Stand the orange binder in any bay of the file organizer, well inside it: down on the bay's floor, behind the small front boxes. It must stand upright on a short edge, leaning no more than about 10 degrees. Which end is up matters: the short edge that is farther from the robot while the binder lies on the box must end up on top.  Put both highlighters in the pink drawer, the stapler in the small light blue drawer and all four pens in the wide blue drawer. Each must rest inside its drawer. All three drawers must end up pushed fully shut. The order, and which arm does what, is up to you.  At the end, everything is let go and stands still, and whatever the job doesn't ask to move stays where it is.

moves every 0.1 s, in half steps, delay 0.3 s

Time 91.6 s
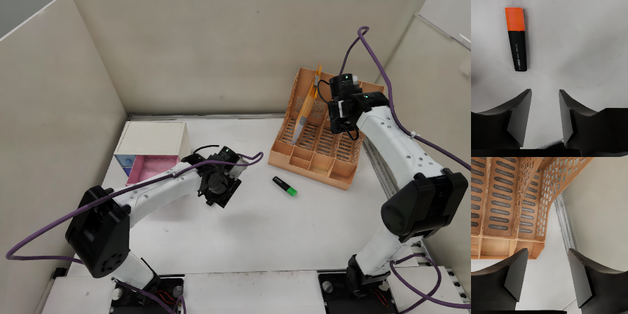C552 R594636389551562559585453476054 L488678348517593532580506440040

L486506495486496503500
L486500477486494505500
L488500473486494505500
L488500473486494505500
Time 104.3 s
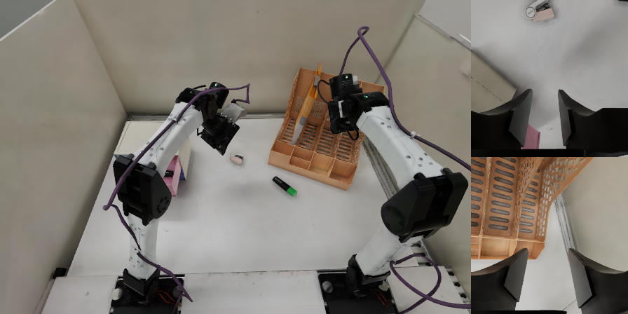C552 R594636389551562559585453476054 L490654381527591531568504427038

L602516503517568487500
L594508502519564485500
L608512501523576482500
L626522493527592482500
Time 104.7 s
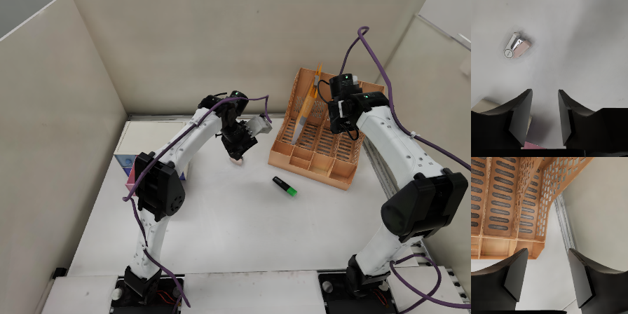C552 R594636389551562559585453476054 L505661380536590523532511406038

L649540480529604482500
L664554469529612480500
L659562457525606478500
L651562450521598479500
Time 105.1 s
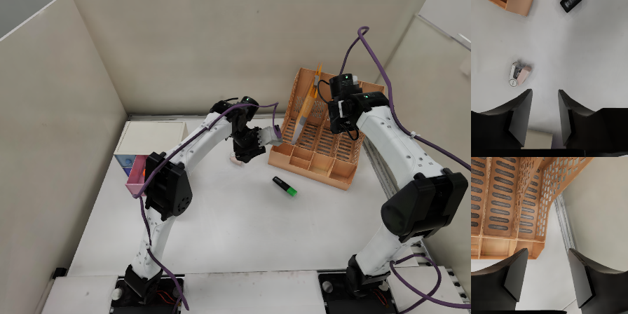C552 R594636389551562559585453476054 L515665379543589517500519402038

L623550456513576479500
L600538461507556481500
L570514473501532482500
L547496483497514484500
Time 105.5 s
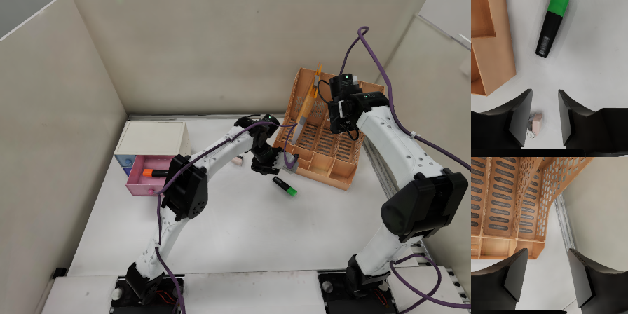C552 R594636389551562559585453476054 L533678372548588502455526415038

L535484490495506484500
L535484490495504484500
L531488488495504484500
L529494486493504486500
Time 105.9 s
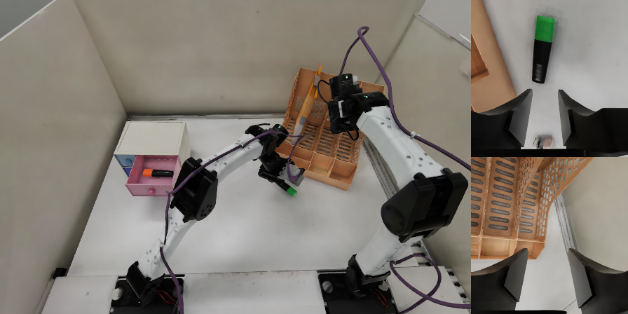C552 R594636389551562559585453476054 L539683369548588496443528423038

L527494486493504486500
L523496486493504488500
L519498489493504490500
L513500489494502494500
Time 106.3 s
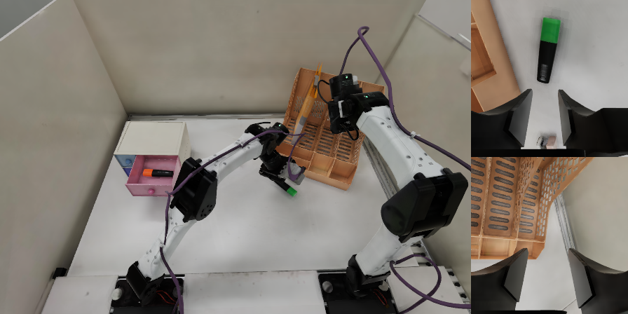C552 R594636389551562559585453476054 L540682370550586497443530423038

L507502491
L504502496
hold
hold
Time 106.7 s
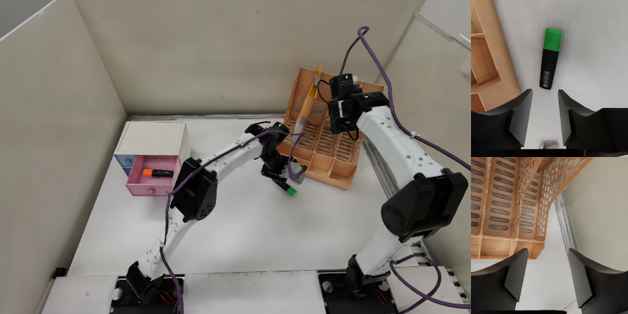C552 R594636389551562559585453476054 L542681369554584494443531424038

L500496502
L498496502
hold
L496500498
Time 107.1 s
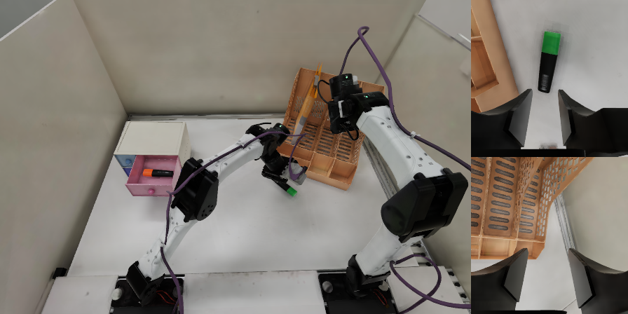C552 R594636389551562559585453476054 L543682368554584493443530423038

L496502498
L496502498
L496502498
L496502498
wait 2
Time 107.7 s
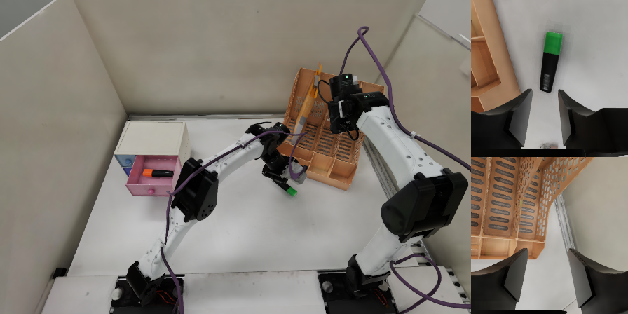C552 R594636389551562559585453476054 L543681368555583493444531423038

L517514509506498498517
L535528516510496495517
L543552515508496495512
L543574511506498498500
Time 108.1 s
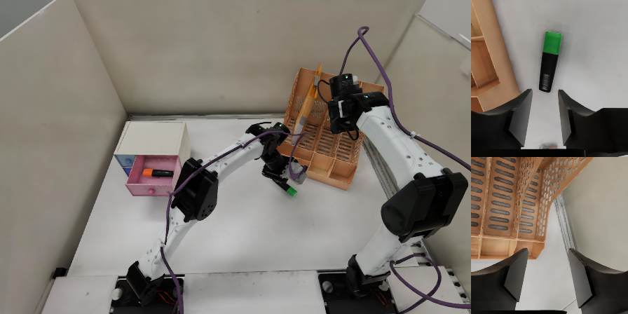C552 R594636389551562559585453476054 L543681368554584493444530423038

L524578506
L508570505502498504500
L500548506502498504500
L501530508
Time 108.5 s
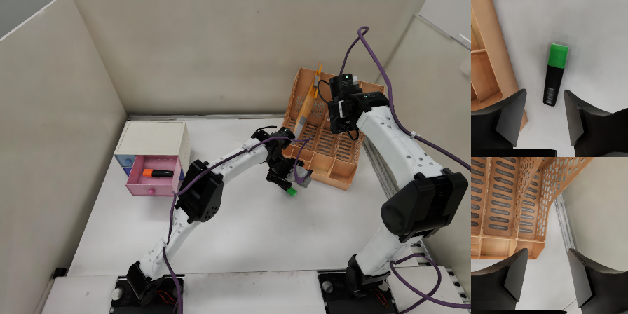C552 R594636389551562559585453476054 L549687368556583494444533424054

L498524506
L498520504
L501510508
L501508508
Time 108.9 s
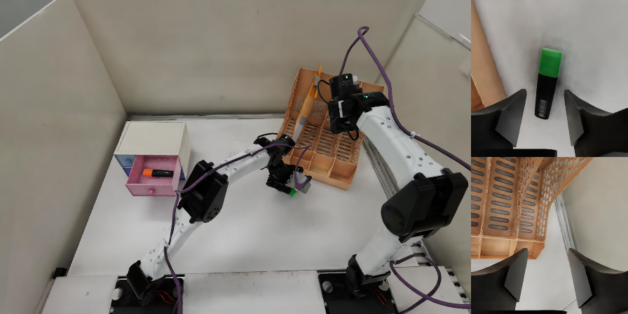C552 R594636389551562559585453476054 L549693367555583493443531424054

L498510506
L498510506
L498510506
L496510504
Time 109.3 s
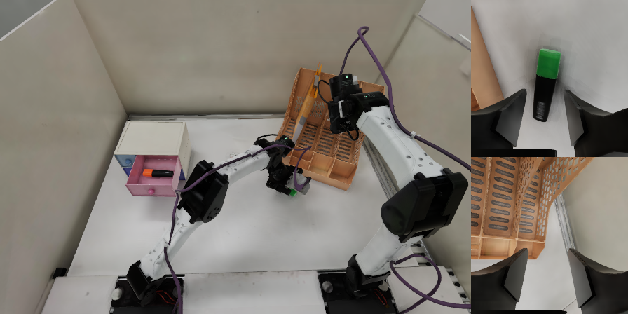C552 R594636389551562559585453476054 L549695367555583493443531423054

L496510502
L496510502
L496510502
L496512502500500504460
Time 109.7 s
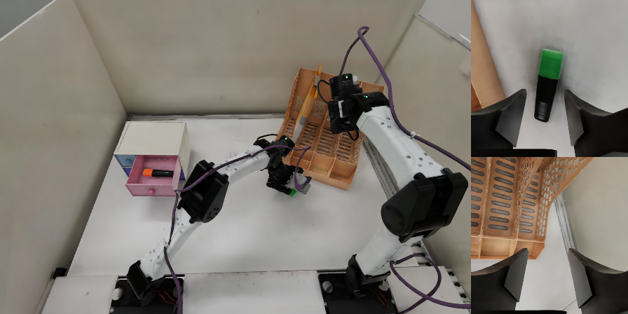C552 R594636389551562559585453476054 L549694367555583494444532423054

L496512502500500504460
L496512502500500502460
L498510500498500502472
L492512495496500504472
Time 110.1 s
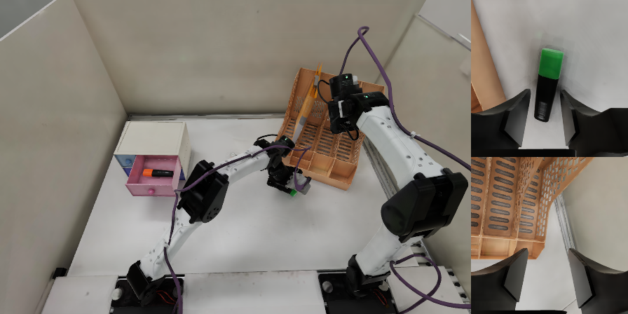C552 R594636389551562559585453476054 L549695367555583495444532423036

L485516487493500509472
L479492481489496511490
L472468476483492513490
L455426493481468513490
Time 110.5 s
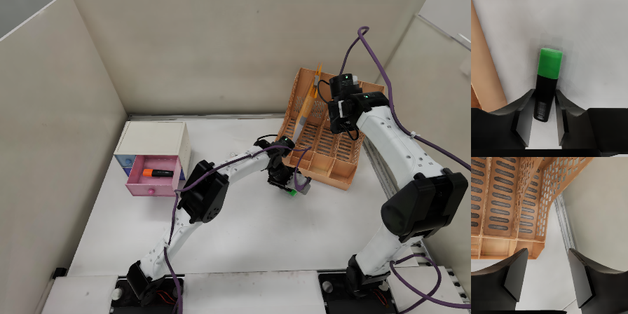C552 R594636389551562559585453476054 L549695368555583495444532424029

L443386512481444511490
L418368538482418505490
L397354553484400503490
L376346561486388499490
L368340561488384495490
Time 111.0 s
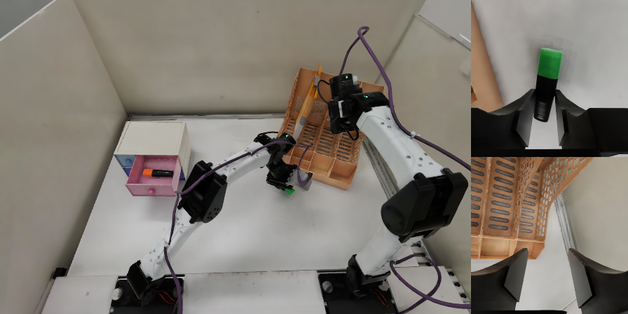C552 R594636389551562559585453476054 L545690366549587495452522415029

L371348547489386493490
L376362530489390491490
L381378518489396489490
L380390510489400489490
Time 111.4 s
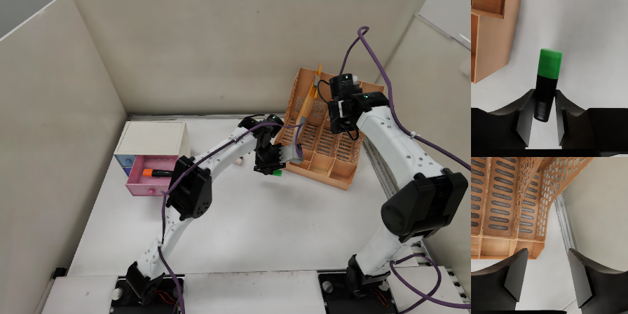C552 R594636389551562559585453476054 L530676376544589513498515401029

L394404507493414488490
L408414504495428488490
L424426501497438488490
L432432497497442488490
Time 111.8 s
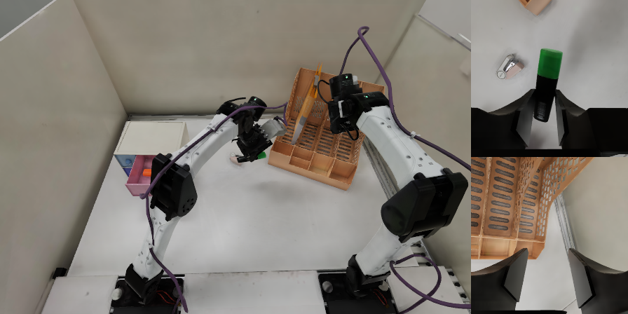C552 R594636389551562559585453476054 L515663382535589528545510411029

L422430495497428486490
L407424494497412484490
L391416495501398480490
L381410496503390480490
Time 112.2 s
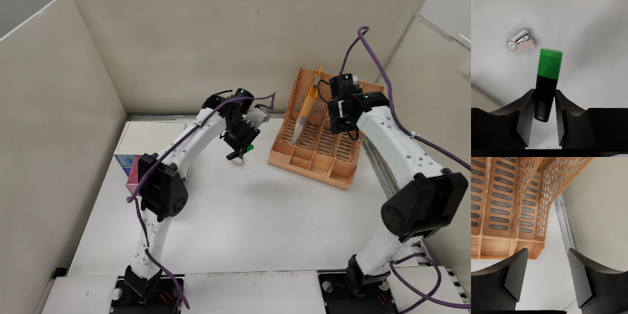C552 R594636389551562559585453476054 L506658383529590534566507425029

L379414492504388478490
L383420492506388478490
L385432486508388477490
L385438484510388477490
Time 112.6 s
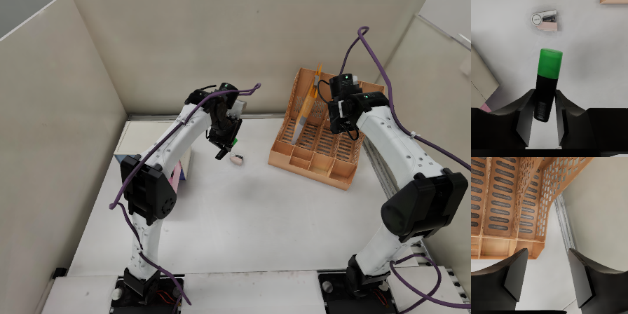C552 R594636389551562559585453476054 L491651384516590541593500464029

L383442482514388477490
L381442482516388477490
L381446482521388479490
L380448480523388480490
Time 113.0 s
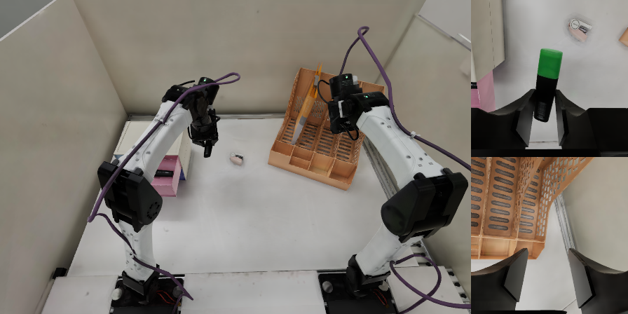C552 R594636389551562559585453476054 L475646383500589546599492514029

L380456476527388482490
L378460472529390484490
L374464468531390486490
L374462468535390488490
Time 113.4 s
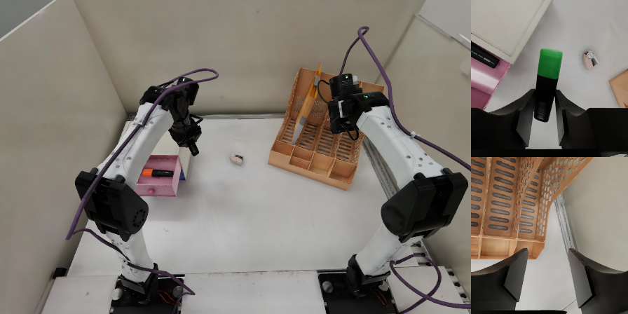C552 R594636389551562559585453476054 L458642380484587547578482560029

L376466470539394489490
L382468470541398491490
L402492481538422493490
L423510495536442498490
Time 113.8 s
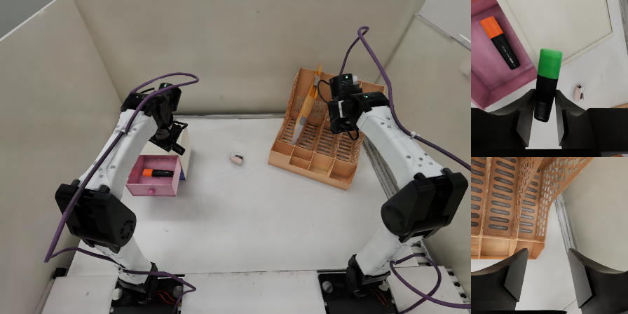C552 R594636389551562559585453476054 L442642376467584543539471587029

L452536503528468500490
L471548512522486502490
L479548513518492503490
L481544513516494503490
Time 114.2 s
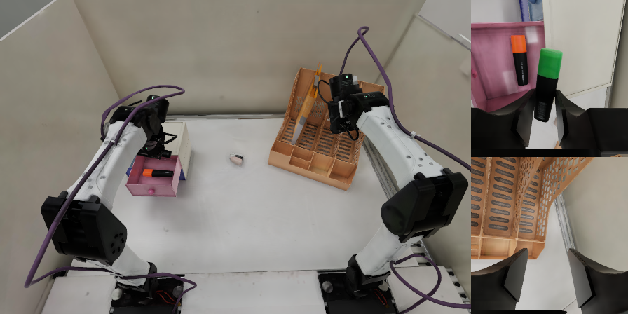C552 R594636389551562559585453476054 L430647370455581537507462592029

L478534507514494503490
L478530499510494503490
L478506496508494503490
L480488495506494504490
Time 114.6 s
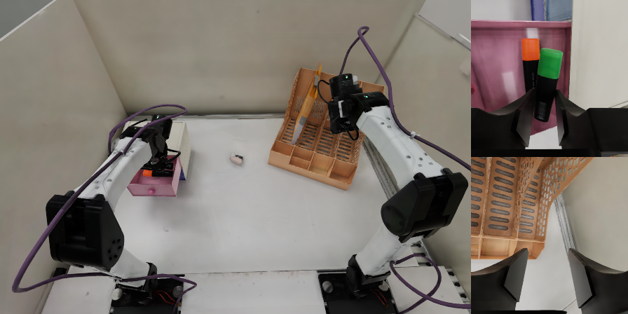C552 R594636389551562559585453476054 L430662369454581536505462592029

L482478495506494504490
L482478495504494504490
L482478495504494504490
L480478495504494506490
